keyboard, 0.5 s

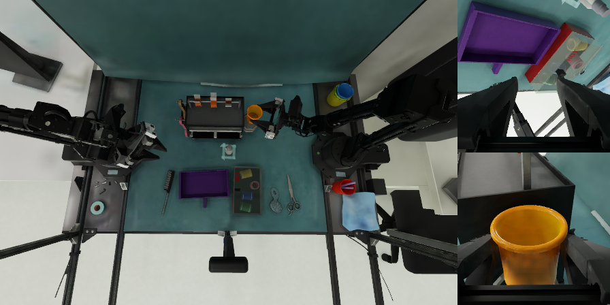R 107 644 289, -96 9 27, 27 -1 96, 49. L -216 562 118, 58 81 -9, 72 -45 53, 34. Camera 783, 1 98 21, 100 -1 0

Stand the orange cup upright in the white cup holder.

R> a4 f24 w1 x44
